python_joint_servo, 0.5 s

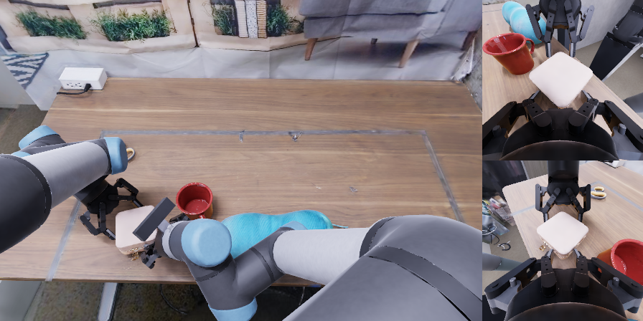R joints -146 -61 125 -189 -76 -19, 386 250 62, 33 52 -79, 84 -54 0, 42. L joints -169 -60 105 -100 -121 143, 440 336 33, -39 -60 -70, -84 54 1, 85. Camera 91 47 795, 58 0 -81, 1 -100 0
right.servo_j([-2.542, -1.072, 2.176, -3.299, -1.323, -0.324])
right.gripper.move(0.042)
left.servo_j([-2.958, -1.047, 1.837, -1.747, -2.120, 2.496])
left.gripper.move(0.085)

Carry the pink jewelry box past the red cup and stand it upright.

right.servo_j([-2.541, -1.045, 2.176, -3.327, -1.322, -0.325])
left.servo_j([-2.958, -1.028, 1.841, -1.766, -2.125, 2.496])
